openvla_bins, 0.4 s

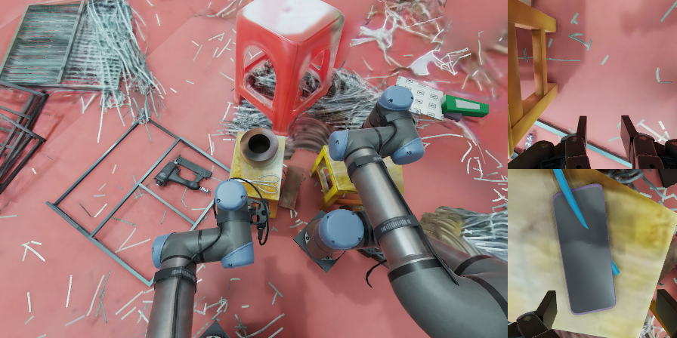R 368 -50 952, 2 43 90, -92 37 -16, 87. L -53 181 890, 1 40 92, -11 91 -40, 32. Camera 1208, 0 -40 -92

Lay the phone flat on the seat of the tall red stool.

139 139 139 132 122 119 255 128 128 128 128 128 128 93
